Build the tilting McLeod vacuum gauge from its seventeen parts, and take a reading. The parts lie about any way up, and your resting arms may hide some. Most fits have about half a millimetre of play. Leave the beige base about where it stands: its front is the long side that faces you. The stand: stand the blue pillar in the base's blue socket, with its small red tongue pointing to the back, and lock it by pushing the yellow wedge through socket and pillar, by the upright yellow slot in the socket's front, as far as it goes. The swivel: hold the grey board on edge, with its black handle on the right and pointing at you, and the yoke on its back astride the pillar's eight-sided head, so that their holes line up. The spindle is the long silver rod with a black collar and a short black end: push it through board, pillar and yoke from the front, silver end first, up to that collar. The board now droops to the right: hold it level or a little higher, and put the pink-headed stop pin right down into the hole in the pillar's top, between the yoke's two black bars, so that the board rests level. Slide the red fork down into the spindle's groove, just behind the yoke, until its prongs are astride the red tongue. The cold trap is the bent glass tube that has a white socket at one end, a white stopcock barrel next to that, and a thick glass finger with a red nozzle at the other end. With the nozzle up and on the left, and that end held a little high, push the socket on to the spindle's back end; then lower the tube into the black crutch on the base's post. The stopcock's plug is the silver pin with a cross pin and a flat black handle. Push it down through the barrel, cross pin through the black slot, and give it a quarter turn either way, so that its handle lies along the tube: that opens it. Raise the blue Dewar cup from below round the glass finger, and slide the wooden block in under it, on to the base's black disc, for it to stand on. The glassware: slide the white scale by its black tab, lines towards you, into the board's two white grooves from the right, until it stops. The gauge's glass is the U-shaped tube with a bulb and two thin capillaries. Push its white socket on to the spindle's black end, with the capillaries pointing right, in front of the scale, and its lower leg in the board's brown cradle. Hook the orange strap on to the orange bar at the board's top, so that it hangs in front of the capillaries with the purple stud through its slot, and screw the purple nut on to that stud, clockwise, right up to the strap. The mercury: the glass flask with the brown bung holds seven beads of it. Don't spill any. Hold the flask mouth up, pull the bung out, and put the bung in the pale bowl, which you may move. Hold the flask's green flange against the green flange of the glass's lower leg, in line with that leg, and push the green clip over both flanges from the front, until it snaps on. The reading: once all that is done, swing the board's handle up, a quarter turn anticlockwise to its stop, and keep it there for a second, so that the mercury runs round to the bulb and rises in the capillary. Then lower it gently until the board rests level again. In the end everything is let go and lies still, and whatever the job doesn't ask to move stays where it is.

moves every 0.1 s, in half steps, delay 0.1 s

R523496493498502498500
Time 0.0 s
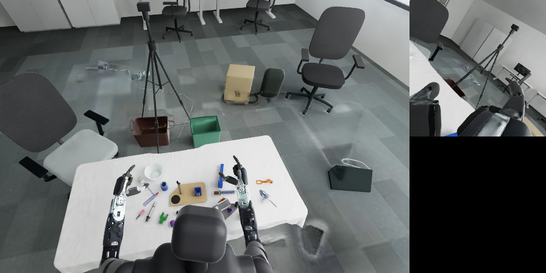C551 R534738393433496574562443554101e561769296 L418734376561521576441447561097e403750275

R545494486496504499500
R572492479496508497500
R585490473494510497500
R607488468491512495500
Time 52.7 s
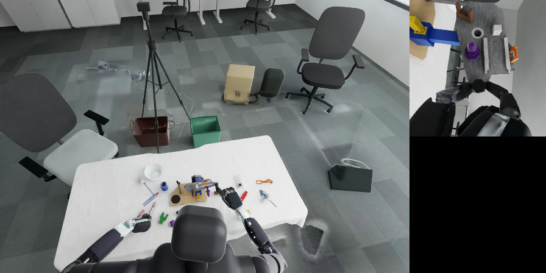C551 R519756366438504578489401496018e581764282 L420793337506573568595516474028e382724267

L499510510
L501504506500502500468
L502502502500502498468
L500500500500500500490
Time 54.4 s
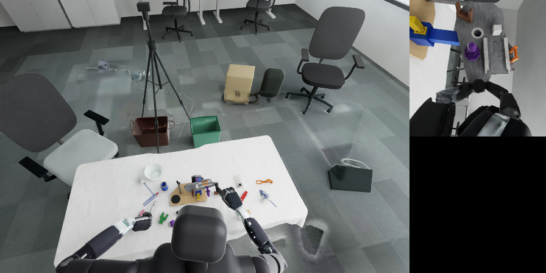C551 R519756366438504578489401496017e581764282 L424787337512573567596508474011e380718270

L567454471498498454493
L577448470497496446493
L589444469496492438493
L601442471496492432493
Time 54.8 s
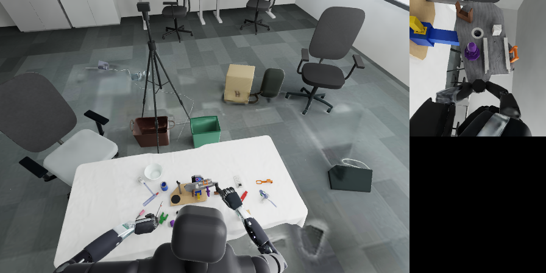C551 R519756366438504578489401496017e581764282 L438777332535566567594473477011e380719265

L606446481495490430493
L606450491495488430493
L607456503495486430493
L610462512495484428493
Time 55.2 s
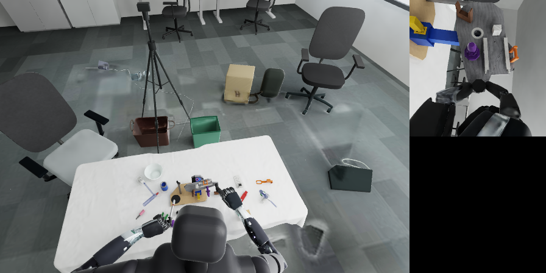C551 R519756366438504578489401496017e581764282 L459766329558544569571431485011e386731261

L608470525493484430493
L603474533492484435493
L591480537491484445493
L583484536492486451493
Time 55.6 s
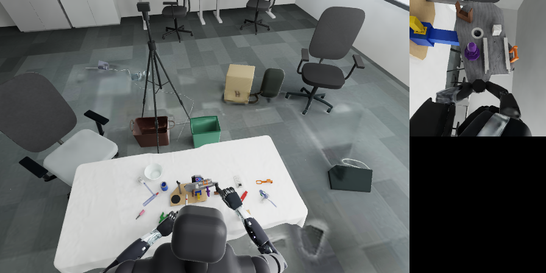C551 R519756366438504578489401496017e581764282 L480760334564519575532405496011e401750262

L566488532493488461493
L556492527494490468493
L541494521495492476493
L532494518496494480493
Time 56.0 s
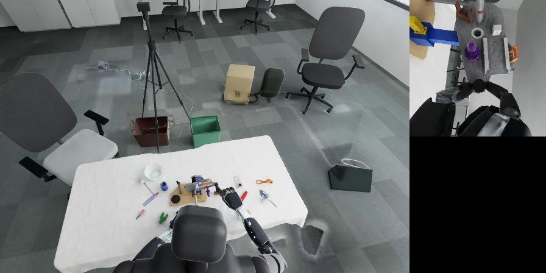C551 R519756366438504578489401496017e581764282 L493759340561506579507400503011e416759265

L517496510499496490493
L505496505
hold
hold
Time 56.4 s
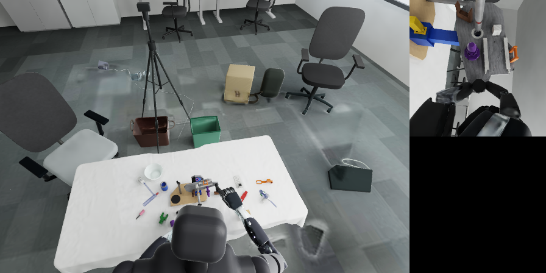C551 R519756366438504578489401496017e581765282 L496758342559504580501400504011e421761266

R500500500502500504490
R500498500505500505490
hold
hold
hold
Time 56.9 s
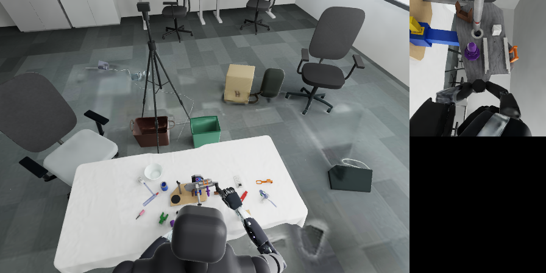C551 R519756366438501578491401494017e580765282 L496758342559504581501400504011e421761266

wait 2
L502500500504500500493
L500500504
L499500508
L499500506
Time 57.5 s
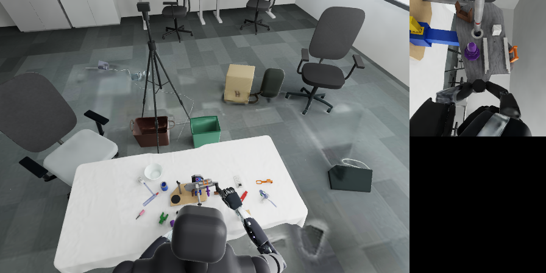C551 R519755366438501578491401494017e580765282 L496758342559502581501400503011e421762267

L501500506
Re489508495 L499500510
Re487510494 L499500508
L499502506
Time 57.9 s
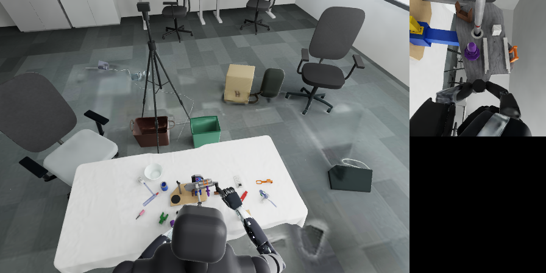C551 R519755366438500578491401493017e580766281 L496758344559502581500400502011e422762268

L499502508
L499502508
L497502508502502500493
L497502508
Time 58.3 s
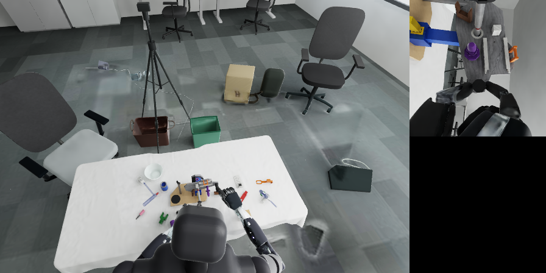C551 R519756366438500578491401494017e579766281 L496758345559502580500400502011e422762269

R498500500 L497500508
L497502508
Re489508495 L497502508
Re489508493 L499502506
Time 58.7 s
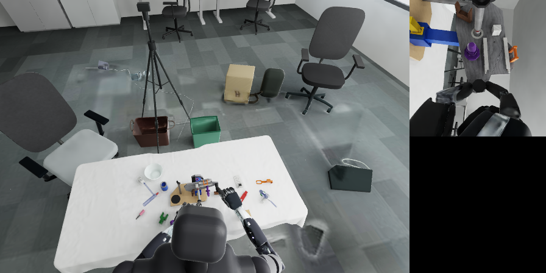C551 R519755366438500578491401493017e579766281 L495758347560501580500400502011e422761271

L499500506
L499500508
L499502506
L499502506
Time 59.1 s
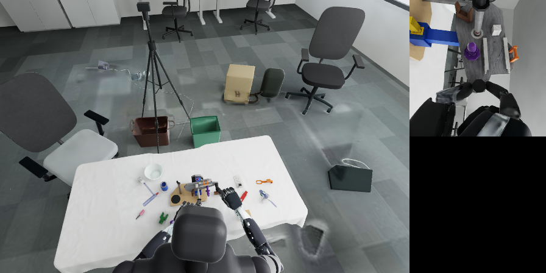C551 R519756366438500578491401494017e578767280 L495758348560501580500400501011e422761272

L499502506
R500500500500500500515 L499500506
R500500500500500500515 L499500504
R500500500500500500512 L499502504
